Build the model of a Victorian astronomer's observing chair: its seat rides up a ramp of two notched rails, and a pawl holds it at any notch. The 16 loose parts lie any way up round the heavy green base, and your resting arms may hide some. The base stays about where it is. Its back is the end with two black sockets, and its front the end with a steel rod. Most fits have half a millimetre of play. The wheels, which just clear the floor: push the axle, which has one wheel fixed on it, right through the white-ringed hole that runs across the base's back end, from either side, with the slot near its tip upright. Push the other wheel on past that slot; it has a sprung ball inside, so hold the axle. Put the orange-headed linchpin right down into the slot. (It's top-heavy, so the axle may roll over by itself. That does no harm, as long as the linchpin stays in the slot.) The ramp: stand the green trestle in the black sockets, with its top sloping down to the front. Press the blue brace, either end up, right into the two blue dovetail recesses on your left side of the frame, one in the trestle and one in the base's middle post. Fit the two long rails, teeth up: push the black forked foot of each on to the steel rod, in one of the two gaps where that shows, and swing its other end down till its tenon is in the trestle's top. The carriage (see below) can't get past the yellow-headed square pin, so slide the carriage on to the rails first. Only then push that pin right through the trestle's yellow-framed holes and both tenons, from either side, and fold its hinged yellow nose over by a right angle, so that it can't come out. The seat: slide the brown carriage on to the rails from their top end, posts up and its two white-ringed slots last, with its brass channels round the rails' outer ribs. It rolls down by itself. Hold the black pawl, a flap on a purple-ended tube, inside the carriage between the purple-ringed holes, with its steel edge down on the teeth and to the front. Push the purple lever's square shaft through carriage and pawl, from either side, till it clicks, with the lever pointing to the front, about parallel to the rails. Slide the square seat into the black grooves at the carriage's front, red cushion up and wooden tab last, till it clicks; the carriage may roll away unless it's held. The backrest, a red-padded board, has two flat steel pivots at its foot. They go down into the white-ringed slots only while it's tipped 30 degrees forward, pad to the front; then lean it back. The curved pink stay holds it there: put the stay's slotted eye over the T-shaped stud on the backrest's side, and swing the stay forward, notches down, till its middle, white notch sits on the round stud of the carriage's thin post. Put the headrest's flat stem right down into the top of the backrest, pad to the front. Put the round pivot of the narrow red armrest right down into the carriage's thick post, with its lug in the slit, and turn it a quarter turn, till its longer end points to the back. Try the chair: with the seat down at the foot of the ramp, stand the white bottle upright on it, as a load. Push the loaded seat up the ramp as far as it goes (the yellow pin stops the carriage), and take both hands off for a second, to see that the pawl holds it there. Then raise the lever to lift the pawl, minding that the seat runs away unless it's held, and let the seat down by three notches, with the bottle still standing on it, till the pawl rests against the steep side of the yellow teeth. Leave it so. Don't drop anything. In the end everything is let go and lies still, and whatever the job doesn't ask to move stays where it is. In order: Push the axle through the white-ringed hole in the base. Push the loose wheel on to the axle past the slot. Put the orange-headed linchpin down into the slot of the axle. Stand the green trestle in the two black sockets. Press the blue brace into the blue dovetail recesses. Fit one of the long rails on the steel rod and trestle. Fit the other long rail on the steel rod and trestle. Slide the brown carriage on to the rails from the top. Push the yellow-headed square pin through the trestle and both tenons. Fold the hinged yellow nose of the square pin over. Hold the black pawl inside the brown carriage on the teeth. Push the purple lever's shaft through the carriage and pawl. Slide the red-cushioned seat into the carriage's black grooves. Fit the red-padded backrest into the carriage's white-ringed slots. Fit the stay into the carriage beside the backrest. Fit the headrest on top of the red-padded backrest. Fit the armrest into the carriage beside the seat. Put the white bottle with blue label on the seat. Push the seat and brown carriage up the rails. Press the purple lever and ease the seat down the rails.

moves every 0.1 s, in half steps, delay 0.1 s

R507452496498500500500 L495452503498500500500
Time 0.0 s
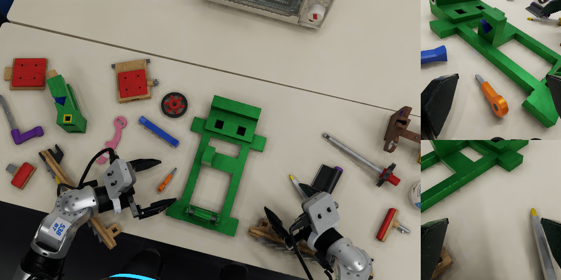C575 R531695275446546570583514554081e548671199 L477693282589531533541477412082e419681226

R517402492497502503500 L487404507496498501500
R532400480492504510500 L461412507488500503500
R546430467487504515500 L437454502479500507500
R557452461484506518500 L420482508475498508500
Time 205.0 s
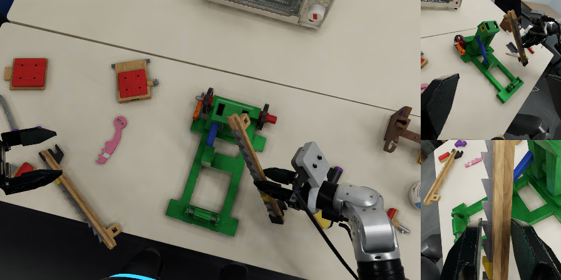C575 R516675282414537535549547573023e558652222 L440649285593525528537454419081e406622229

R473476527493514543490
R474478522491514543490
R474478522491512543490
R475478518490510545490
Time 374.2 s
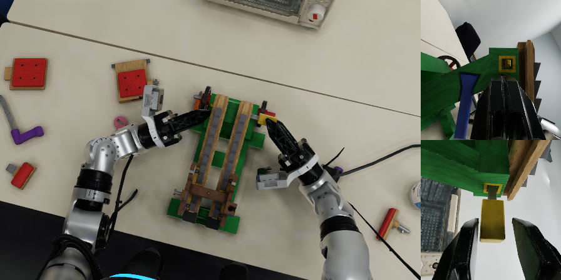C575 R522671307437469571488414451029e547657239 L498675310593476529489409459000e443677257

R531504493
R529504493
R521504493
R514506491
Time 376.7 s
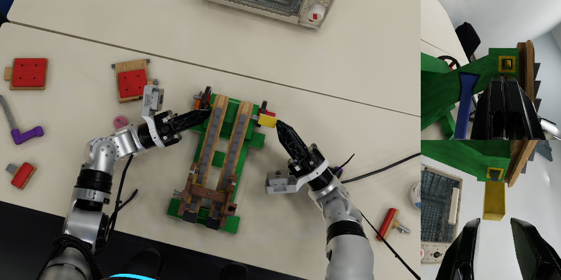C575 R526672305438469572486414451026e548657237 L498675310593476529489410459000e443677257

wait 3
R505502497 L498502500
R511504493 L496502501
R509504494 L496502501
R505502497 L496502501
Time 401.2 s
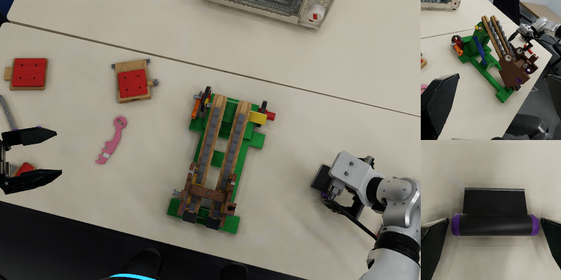C575 R557701283455585528550498587081e554648233 L440649285593525527536454419081e401649233

R506504492
R508504492
R508504492
R506504492
R506504492
R508504492
R506504492
R506504492
R506504492
R506504492
R508504492
R508504492
R506504492
R506504492
R506504492
R506504492
R506504492
R506502492498502498460
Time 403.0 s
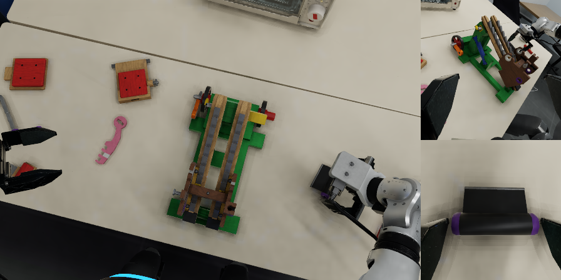C575 R557701283455585528550498587081e555648233 L440649285593525527536454419081e401649233

R506502492498502498460
R506492492498502498460
R508482492498504498460
R507462494498502500460
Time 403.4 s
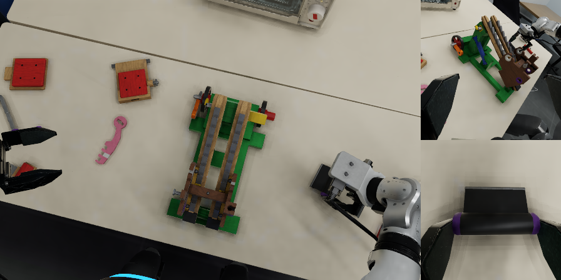C575 R557700282456585527550498586067e555647232 L440649285593525527536454419081e401649233

R503448495
R503464495
R503484495
R503498495
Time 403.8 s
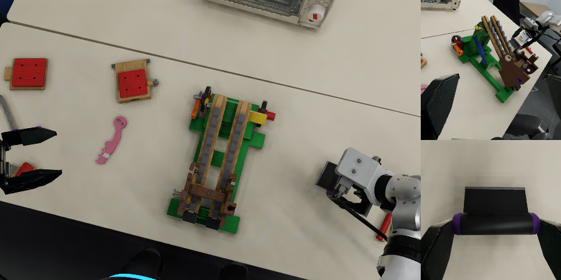C575 R557694282456585527550498587067e556643230 L440649285593525527536454419081e401649233

R502498498
hold
R503498497
R505498497
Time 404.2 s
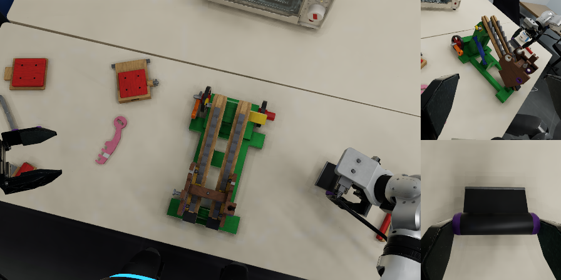C575 R557694282456585527550499587067e556643230 L440649285593525527536454419081e401649233

R505498497
R505498497
R503498497
R503498497
R505500497
R505500497
R505500497
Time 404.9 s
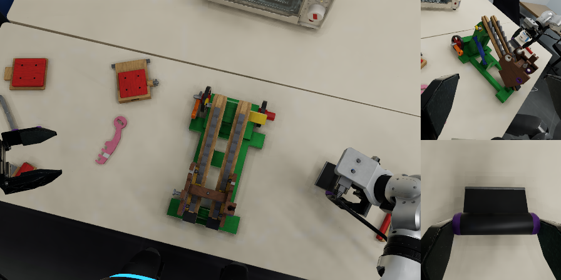C575 R557693282455585527550499586067e557643230 L440649285593525527536454419081e401649233

R503500497
R505500497
R505500497
R505500497
R503500497
R503500497
R503500497
R503500497
R503500497
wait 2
R484488510502498502490 L502498500
R464476521507494505490 L502496500
R447466530512488508490 L503492497502502500500
R444462535512488510490 L505490497
R440458534512486510490 L505492497502504500465
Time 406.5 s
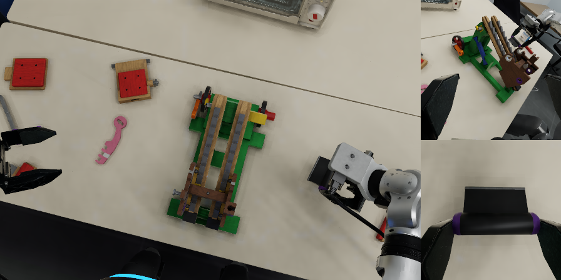C575 R551689286451582529547497588067e557641231 L440648285593525527536454419081e401649233

R431456532514484509490 L505494497502504500465
R427454531514482509490 L503496497502502500479
R448468522512488506490
R451464519511490504490
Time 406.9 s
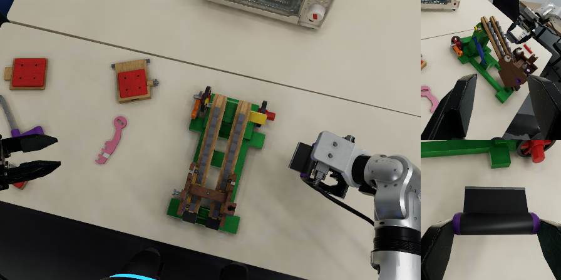C575 R540682290445578530539492592067e556639232 L441648285593525526535455418046e401649233

R442454517513486505490
R433442519517484504490
R452460515513488503490
R453458511515488503490
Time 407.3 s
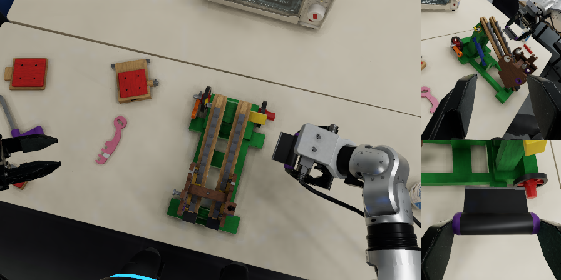C575 R531675293441575531532487594067e556637233 L441647285593525526535455418046e401649233

R447448510519488502490
R433436511521484503490
R453454509515488503490
R452458505519488502490 L507522511500496492500
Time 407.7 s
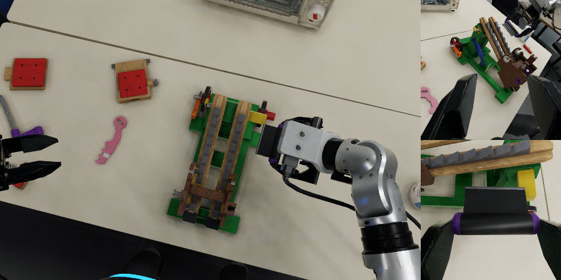C575 R523667294438571534526479594067e556635233 L441647284593524526535455418046e402651233

R439454503527486500490 L513544520500492484500
R437450504529484500490 L515550519500494484500
R438468508533486499490 L531552520502496481500
R439486512539488501490 L546552522503496479500
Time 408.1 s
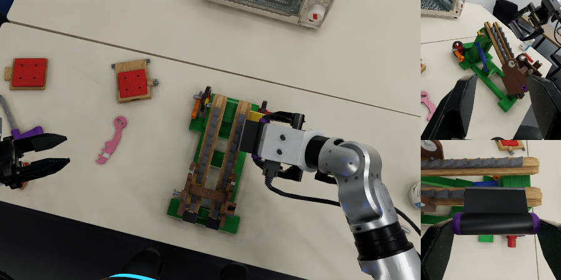C575 R514662295436566539520466592067e556634232 L443654288594514531534452419046e403658233

R453494509531490501490 L540540515502498483500
R457494508533492503490 L550532511503502485500
R453492511539494508490 L562528513504504483500e525540509
R461494507532494505490e502528498 L553522509503504485500
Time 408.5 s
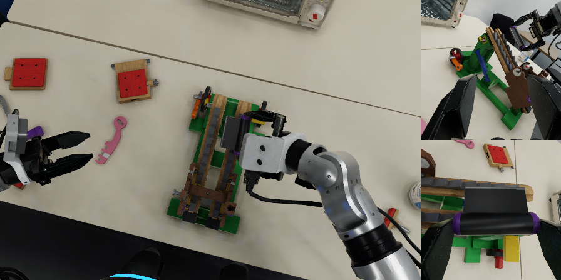C575 R507663296433556548518450584067e556636232 L452661291595500533528450418046e408667233

R464484504533498509490e503526495 L559514505503504485500
R464474504540500512490 L571508505504506481500
R472474502533500509490 L560504501505506485500
R475468499535500511490 L563500498505508487500
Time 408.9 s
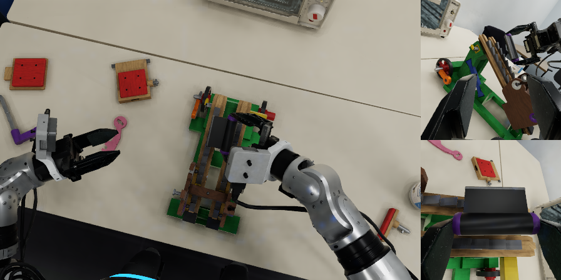C575 R502662296430544557522437575067e557640230 L462662293594489531521448417046e413674235

R479464499538504512490 L573496496505508485500
R483470496531502511490 L563496496505508487500
R487466495529502510490 L556492492506508490500
R490464494527504510490 L554488492506506490500
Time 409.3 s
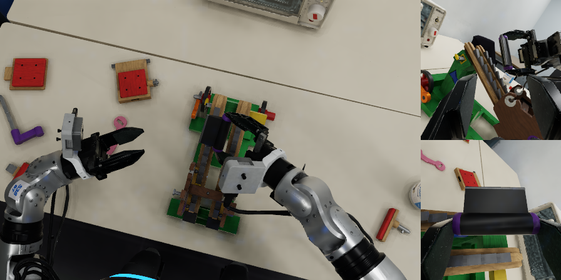C575 R500658296430529565528427563067e558642228 L472661293594479528514449415046e419678238

R490466492527506510490 L557484489506508488500
R490472494523504509490 L543490490505506493500
R493476495518502506490 L537492490505506495500
R495478495515500505490 L532490489505506495500
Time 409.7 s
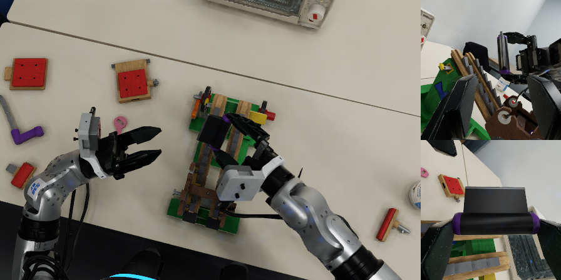C575 R500655296432518571534423553067e558643226 L479659292593472525509450414046e423681239

R497480495513500505490 L530488489505506495500
R497484495511500504490 L528490489505506497500
R495484495511500504490 L526492490503506497500
R495484495511500504490 L526492488503506497500
